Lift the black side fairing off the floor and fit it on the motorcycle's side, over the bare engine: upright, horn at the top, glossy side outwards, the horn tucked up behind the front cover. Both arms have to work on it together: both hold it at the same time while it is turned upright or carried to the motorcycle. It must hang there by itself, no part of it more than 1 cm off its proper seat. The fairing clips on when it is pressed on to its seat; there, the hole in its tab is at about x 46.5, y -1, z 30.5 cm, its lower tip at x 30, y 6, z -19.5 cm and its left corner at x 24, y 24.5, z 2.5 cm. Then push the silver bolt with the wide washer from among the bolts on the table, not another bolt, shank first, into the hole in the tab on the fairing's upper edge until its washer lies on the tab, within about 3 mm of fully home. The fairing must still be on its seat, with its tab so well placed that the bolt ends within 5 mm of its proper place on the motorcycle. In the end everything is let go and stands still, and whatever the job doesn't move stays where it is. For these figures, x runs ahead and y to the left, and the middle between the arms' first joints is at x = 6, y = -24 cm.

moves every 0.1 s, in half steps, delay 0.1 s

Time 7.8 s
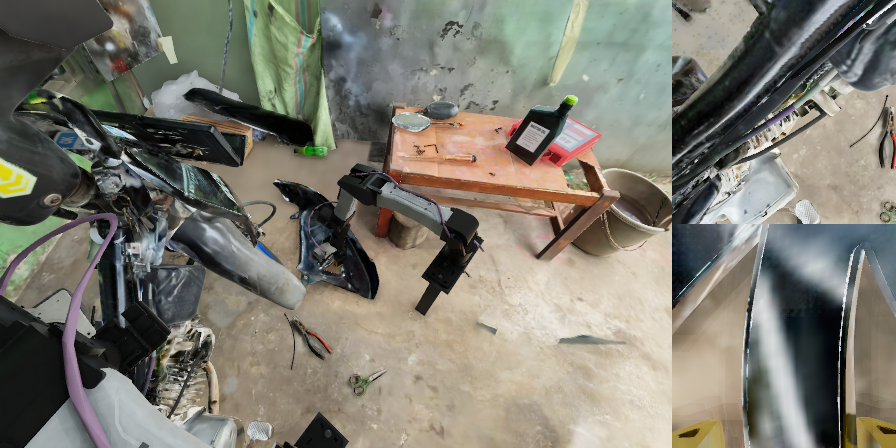C555 R493782405474591469427503569049 L421615276464588531564499577094

R487500510502506503462
R487500510502504503462
R492500506500504500474
R492500506500504500474
R492500506501504502475
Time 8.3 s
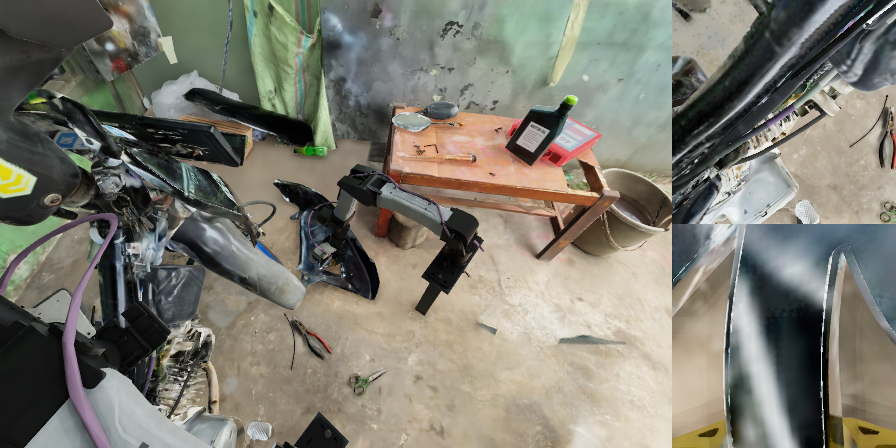C555 R492782405473591469428502569036 L421615276464588531564499577094

R494500505
R495500504
R495500504
R495500504
R496500505
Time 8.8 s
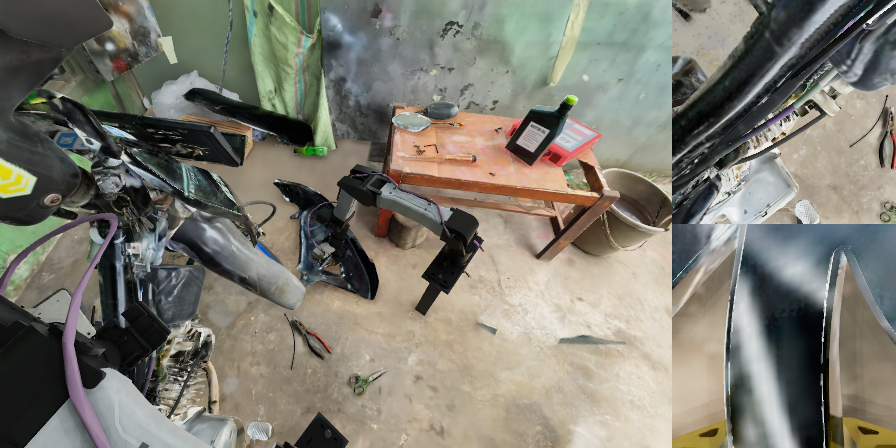C555 R492782405473591469428502569036 L421615276464588531564499577094

R498500504
R498500504
hold
hold
hold
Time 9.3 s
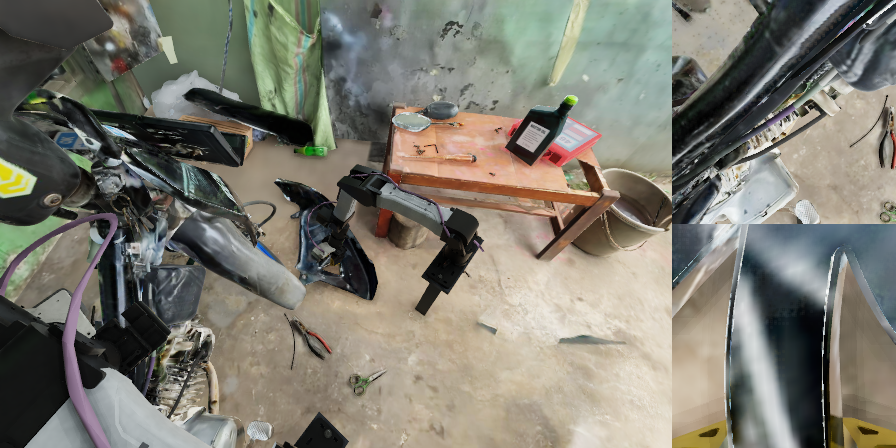C555 R491782405472591470429502570036 L421615276464588531564499577094

hold
R501480502 L527512509499506496460
R501460502 L553524520497512490460
R502440503 L575532526496516485462
R498426504503498500490 L583530527498516484484
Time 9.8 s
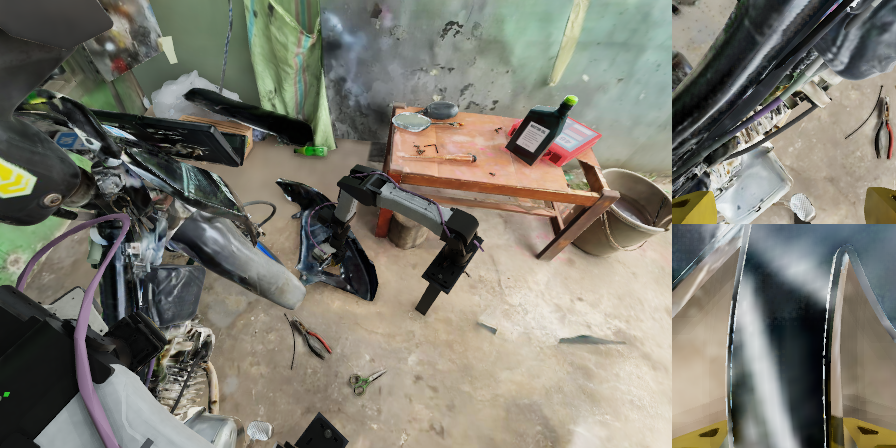C555 R494782404472591470430502571036 L427619280470590531569498572048

R488414511505498504490 L584532521498514484491
R477410520507496510490 L583536520498514484500
R472410516513494518490 L581540521498514481500
R468410514519492525490 L580542522498514481500
R466412511522490529490 L575540523498514481500
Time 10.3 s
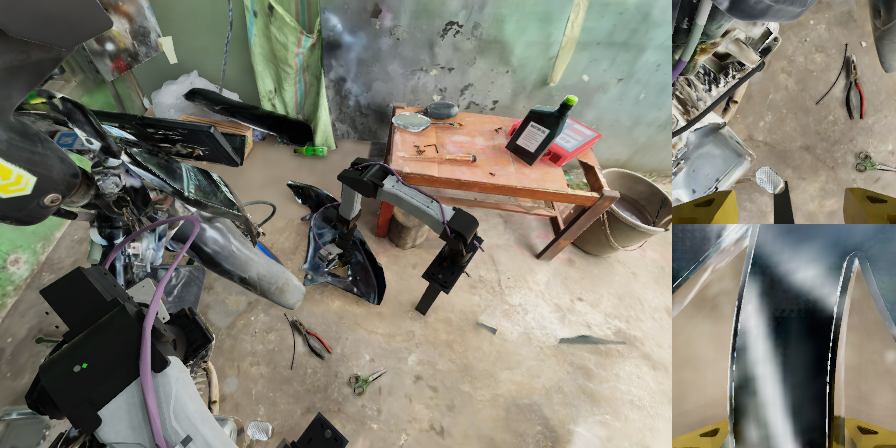C555 R500775398475591467432508572035 L441626284482593532577493564040

R460414507524488532490 L573542527501514482500
R456416501527488535490 L570542532501514482500
R453416501528488537490 L564540532502512483500
R454416500529488538490 L559542535504514482500
R454416500530488540490 L556548538503514480500
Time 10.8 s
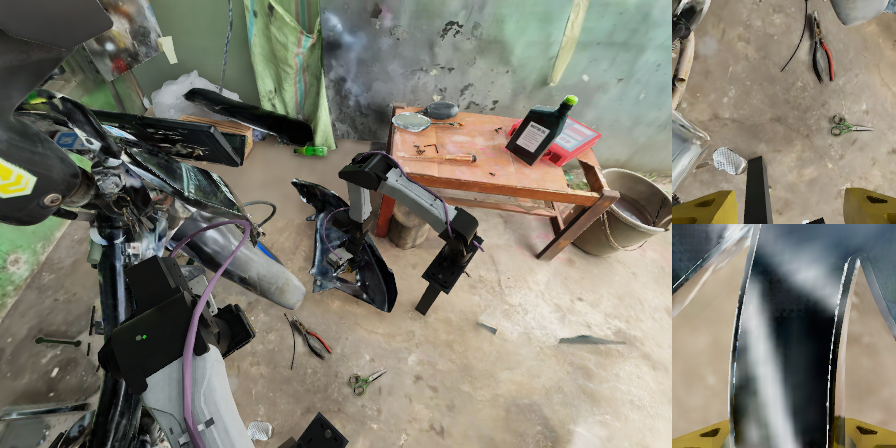C555 R508766389471591470431502572035 L455637290497596529583486554040

R451420505529488538490 L552544536504514482500
R449420506529490538490 L550548540503514480500
R446418506530490540490 L548554544503516480500
R447420510530492540490 L543550540501514482500
R448420507530492540490 L543554543503516480500
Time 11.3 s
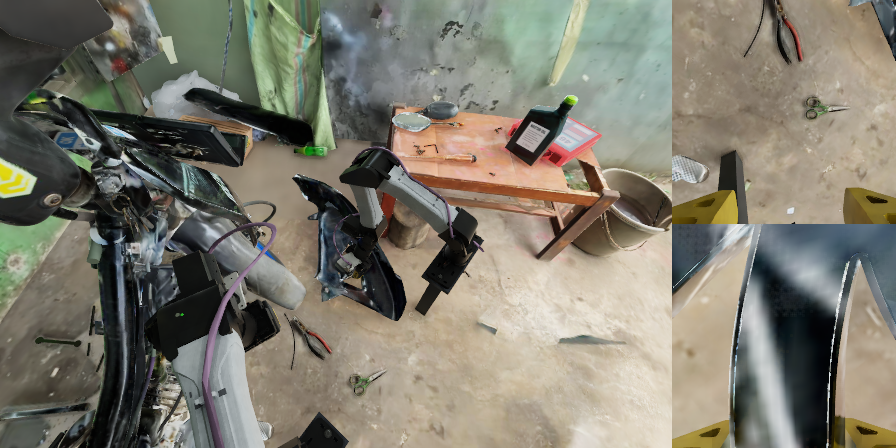C555 R512758380464590474430492571035 L464648296510596527587478544040

R446420506533492540490 L543556543503516480500
R446420508533492540490 L543554540503516480500
R443418508535492539490 L543560540503516480500
R442418509536494541490 L543560540503518480500
R441420512535496539490 L542560539504518482500
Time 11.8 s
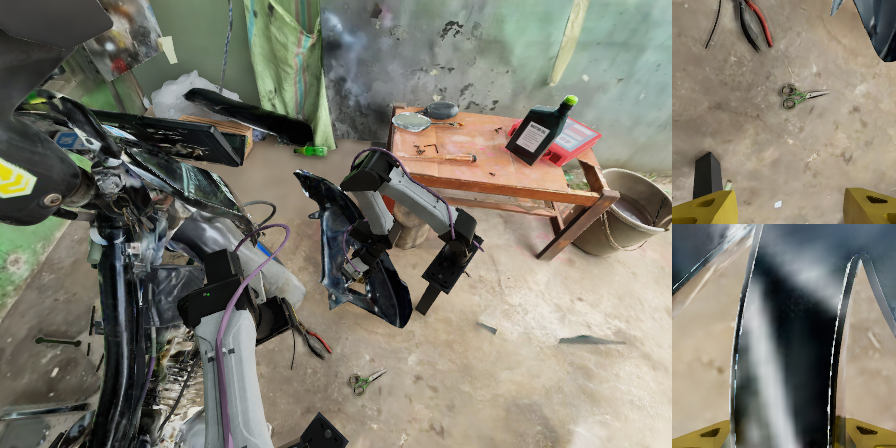C555 R515751373457587478430483569035 L471660302523595523588470536040

R437416510536496541490 L542564539503518480500
R433414511537498542490 L540566540504520482500
R430412510539498541490 L539566538504520482500
R426410509539500541490 L539570535505522481500
R423408508540502543490 L538570534504522479500
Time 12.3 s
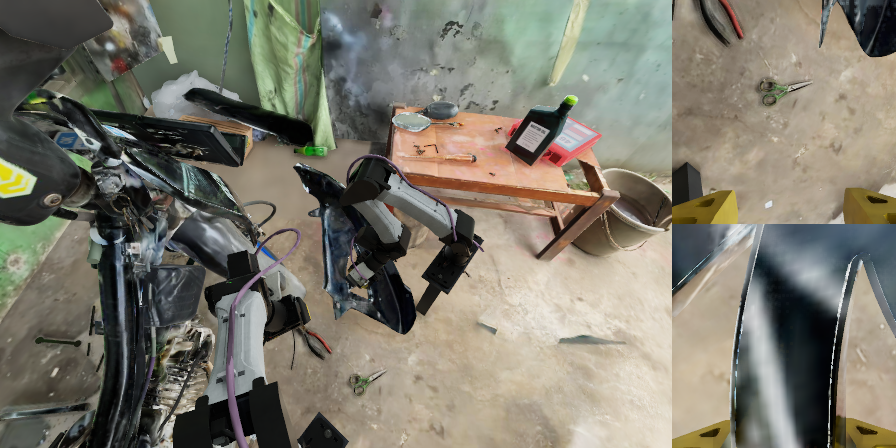C555 R516743366451586484430473566035 L478675308534592517588462529040

R423408508539502541490 L537568532504522479500
R428420517535502539490 L529546525505516484500
R429424522531504537490 L527536519506514485500
R430426523531506537490 L525530516506514488500
R436428518531504534490 L524534512503514488500
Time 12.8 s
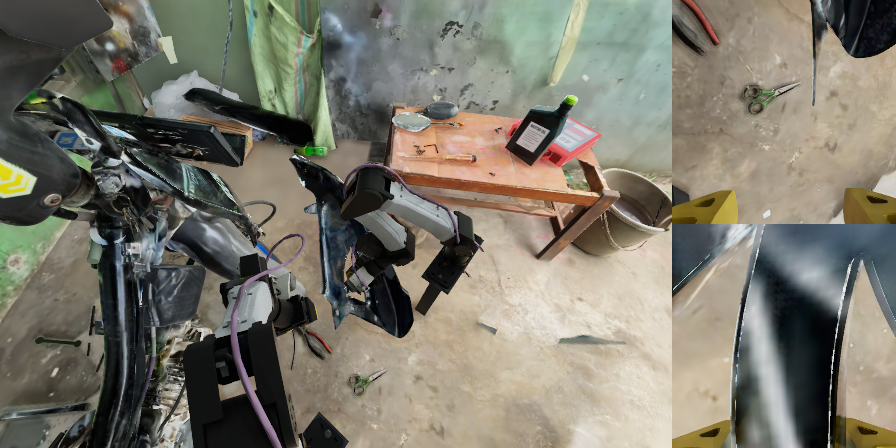C555 R513737361445583490432463563035 L481687313543589515587455521040

R437428516528502534490 L523532507500512487500
R436430518527502532490 L522524506500510487500
R437432523525502533490 L519518505500510490500
R440434520526502531490 L519514505500510490500
R445438520526502531490 L519512505501510492500
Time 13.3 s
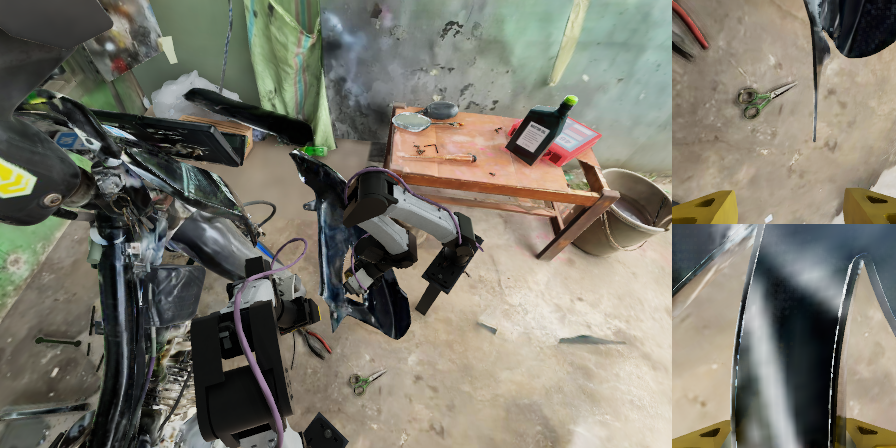C555 R511734359443582494434458562035 L483694315547588513586452517040

R445438517525500529490 L516510508503508490500
R443438518523500530490 L517508509503508490500
R443438521523500530490 L513504508501506492500
R445442524522502529490 L514500505501506492500
R448444524522500529490 L512494506502504493500
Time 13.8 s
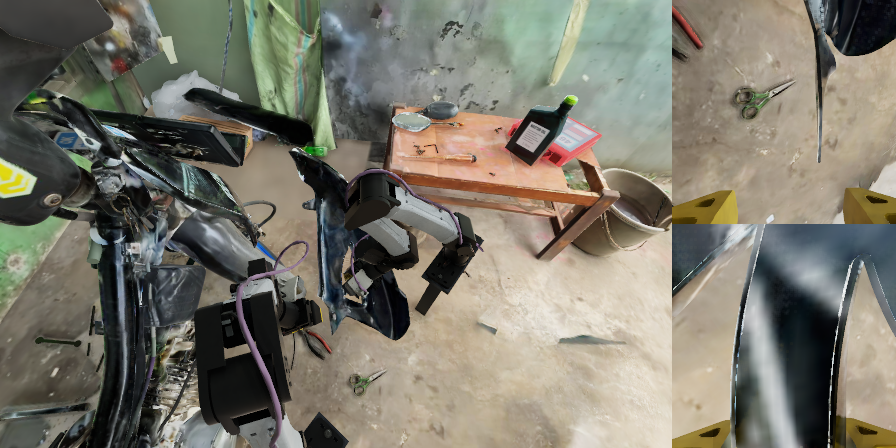C555 R511732358442581496435456562035 L484697315548587511586450515040

R448446524522500529490 L512494506502504493500
R447446523522500529490 L512494503500504493500
R449450522521500527490 L511494502500504493500
R458458517517498522490 L510494500498504494500
R473474511512498516490 L509496496
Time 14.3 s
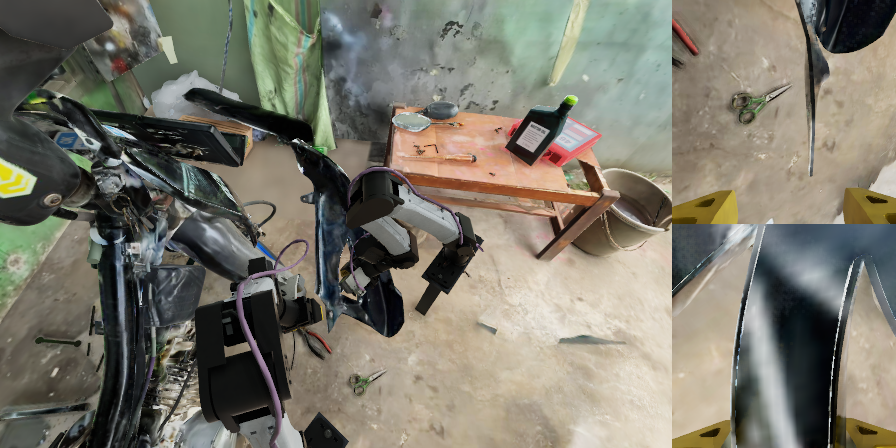C555 R507728360436577501439448559035 L485696317550586512585449513040

R488488507506498508490 L506498495
L504500495
hold
R503504498
R503504498
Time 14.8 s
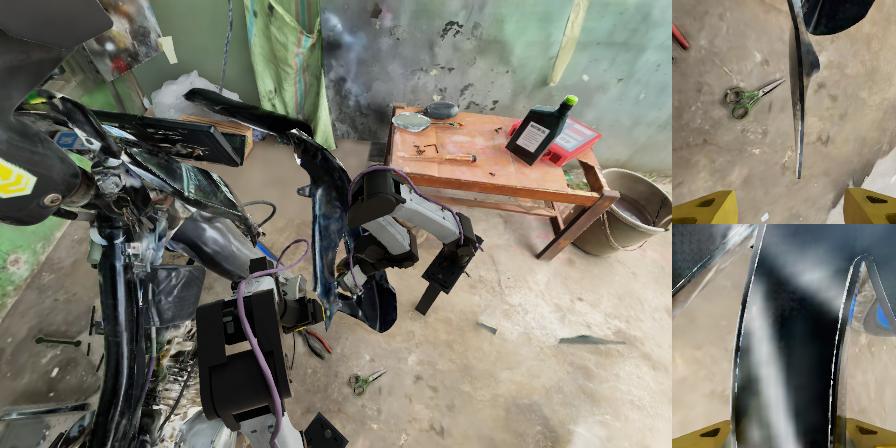C555 R504725362432573504441442556035 L486696316552585510584447513040

R503504498
R503504498 L507510510497502502500
R503504498 L518520517494504505500
R503504498 L527532519490504507500
R503504498 L527536515489502508500
R503504498 L517538512492498509500
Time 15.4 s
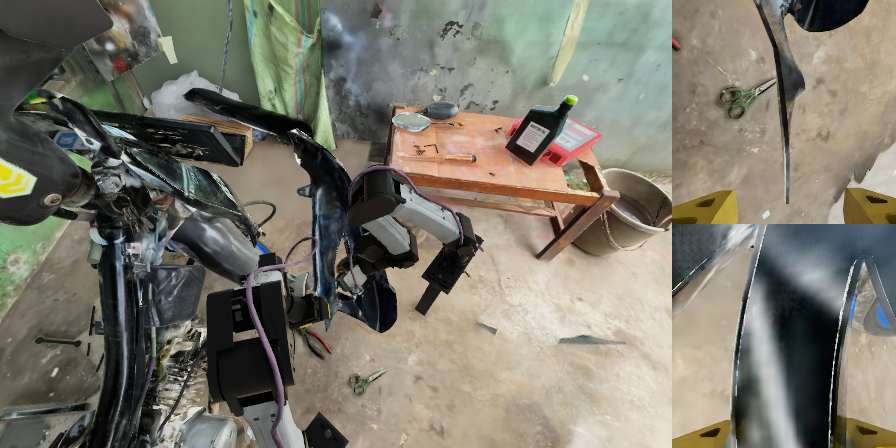C555 R504725362432573504441442556035 L490699318552585505585448510040

R503504498 L508536511494496509500
R503504500 L503530510499494508500
R503504500 L500526510500494507488
L499524508500494507488
L500526503499494506494
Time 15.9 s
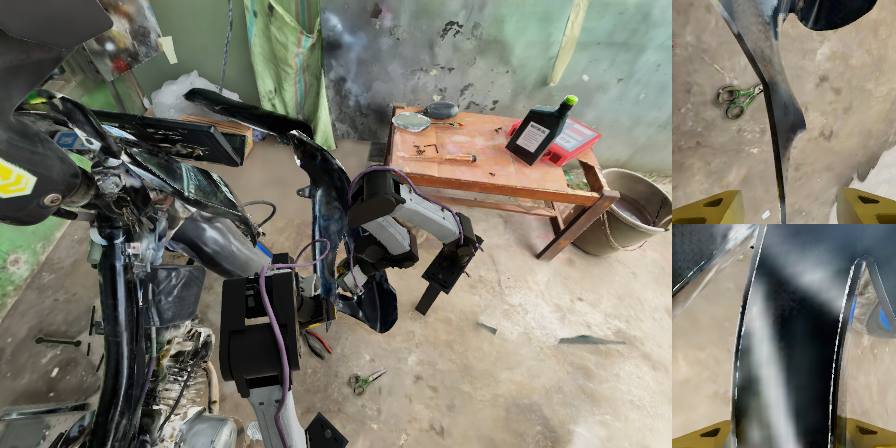C555 R504726361432573503441442556035 L494704319551586503585449511028

L502526499499494506500
L503526498499496506500
L501524494498496507500
L498518494496496505471
L495514494496496505471
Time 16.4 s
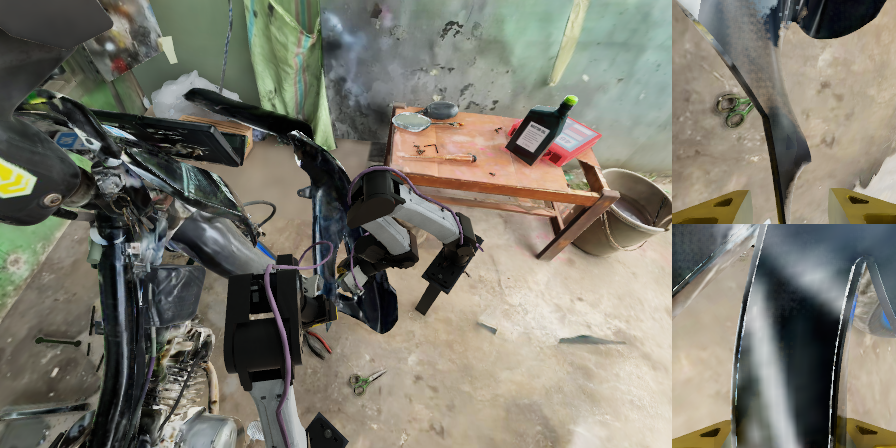C555 R504726361432573503441443557035 L495707320551586504585449511020

L494512492496496505488
L494512492496496505492
L492512493496496505492
L492510493496496505493
L492510493496496505493
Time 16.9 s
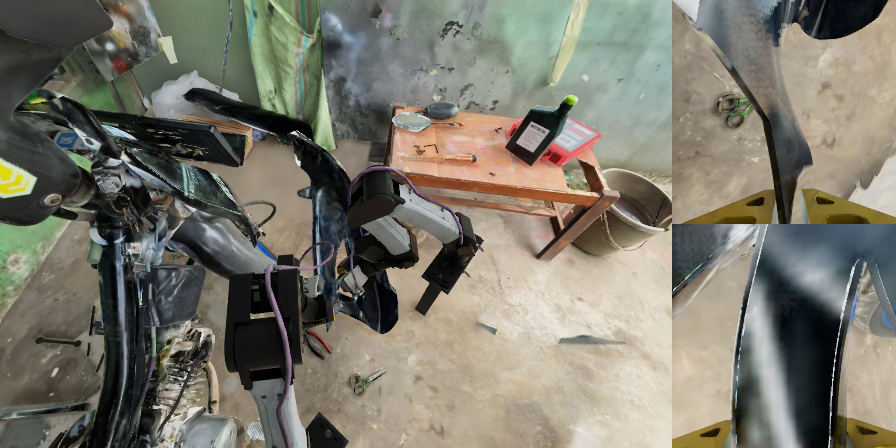C555 R504726361432573503440443556035 L495707320551586504586449511008

L492508493496496505493
L494506495498496504493
L495506494
R497496500 L495504494
R497496500 L495502494
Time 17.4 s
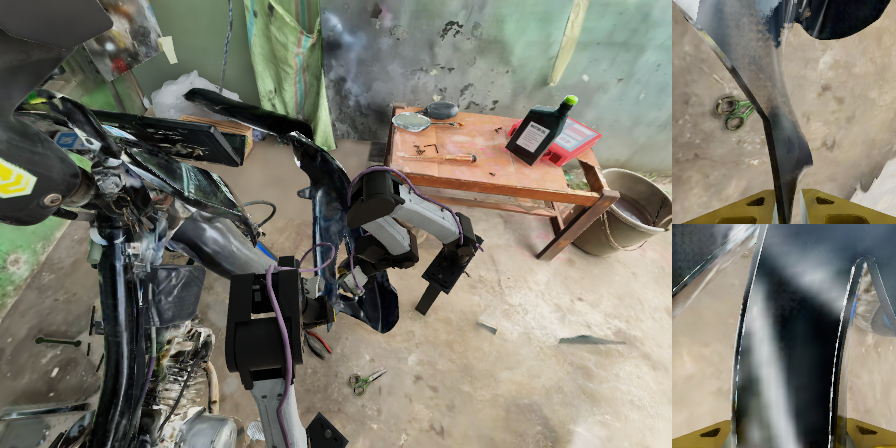C555 R505726361433574503440443556035 L496708320551586505586449511008

R494496499 L495502494
R496496501 L494502495
R481482485506502505490 L482498476504498505493
R467468470513502508490 L469496456512498509493
R457454460520502510490 L460490440518498511493
R451444465525504513490 L452486444524500515493
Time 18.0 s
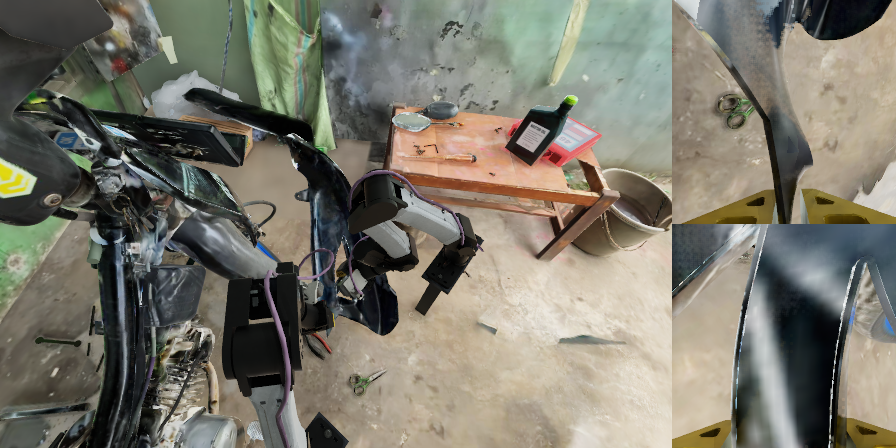C555 R503725357432574504439441553035 L495708316550586508586450511008

R455440474531508514490 L452486454528502517493
R459444476532510513490 L453490458528504517493
R458438474531514517490 L449482459526506521493
R456432475529516521490 L443472461527508525493
R453426475529518525490 L440464460525510529493
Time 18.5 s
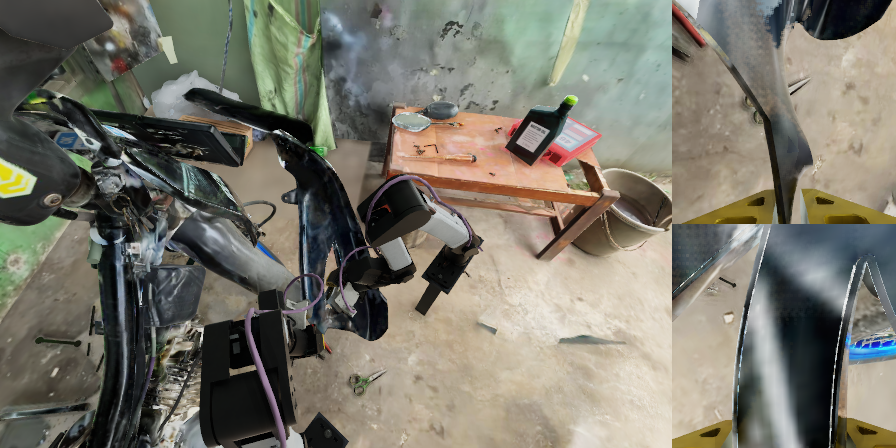C555 R495717347426567512443430543035 L488705303544588520589455505008

R455422474529518525490 L440462460526510531493
R461424475528518527490 L444460462523512530493
R465426477528518527490 L446460466523512530493
R467426477528520527490 L447460467524512532493
R470426477529520528490 L449462466524512532493
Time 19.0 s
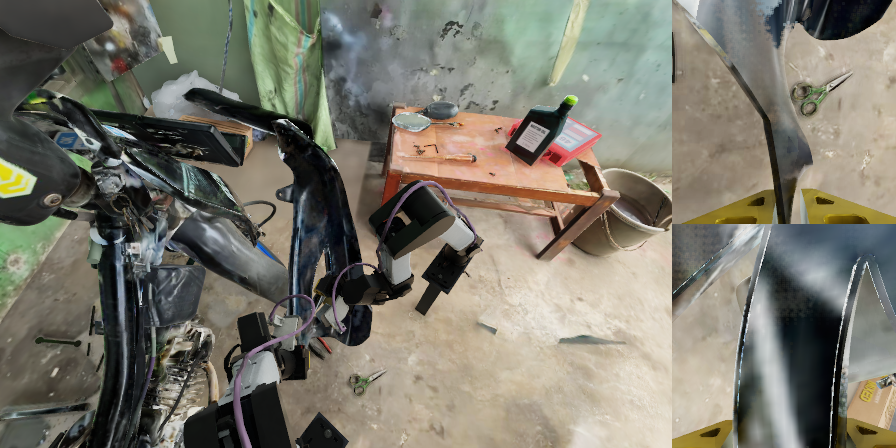C555 R486706338417552522457417535035 L479698293530590530595470497008

R470424477529520528490 L449460469524512532493
R471422479530520530490 L448458472524514532493
R469420476529520531490 L444454470524514532493
R468420471529522531490 L443454468524514532493
R466422465529520531490 L442454464524514532493
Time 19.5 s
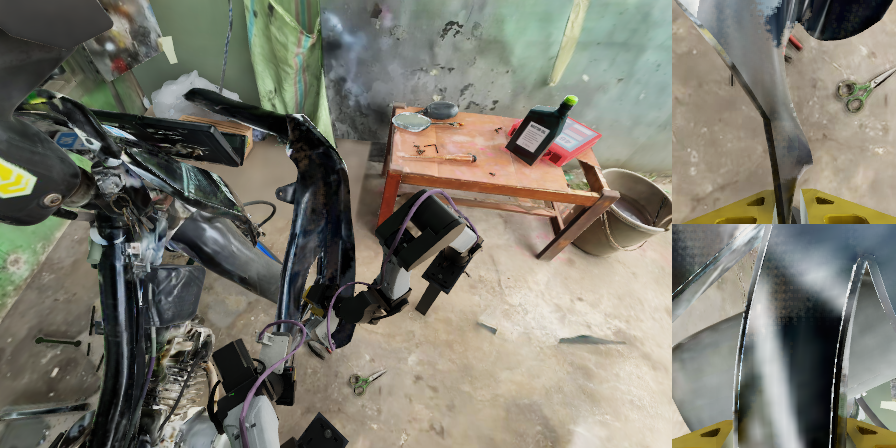C555 R478695329411534531474407525035 L470692284516590541599487490008

R467426463527520529490 L443456461523514530493
R467428463526518528490 L444458462523512530493
R472434466525518526490 L449460469522512526493
R478440474523516523490 L456462478521512524493
R489452486518516517490 L468468491516512518493
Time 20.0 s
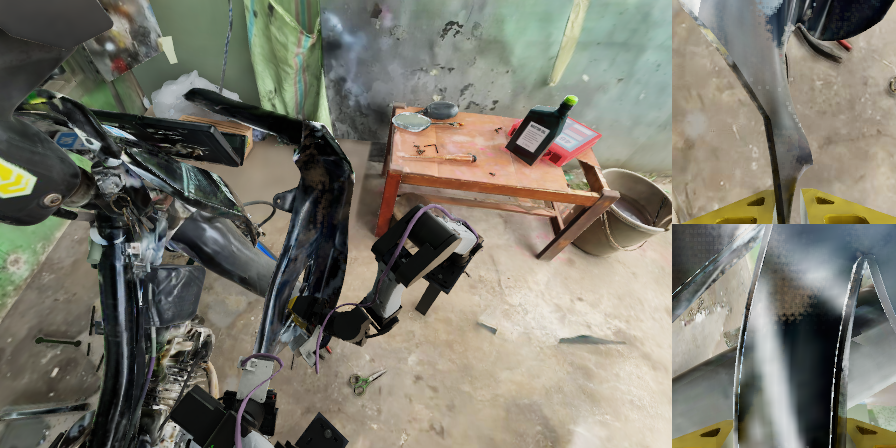C555 R469685320408515537490401514035 L460686275503586552599504487008

R493456488512514513490 L471466495513510518493
R493460488511514512490 L472468496512508516493
R489464486510512510490 L471470492511506514493
R489466486510510510490 L472472493510506513493
R492468489509510508490 L474472495510506513493
